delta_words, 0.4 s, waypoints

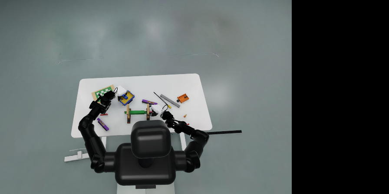R 16 1250 513, -87 50 -2, -2 0 100, 43, tips -45 117 186, -46 179 203, -49 123 148, -68 130 138, -88 137 128. L -189 1197 634, 27 96 -9, 57 -9 82, 44, tips 36 104 189, 38 184 200, 43 125 148, 65 130 140, 85 134 133. Camera 1309, 0 88 47, 100 0 0

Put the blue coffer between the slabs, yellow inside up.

R right 0 tipaway 0 close 43t500500500i500500500 L right 5 down 53 away 35 tipaway 6 cw 8 tipleft 15 close 3t500499500
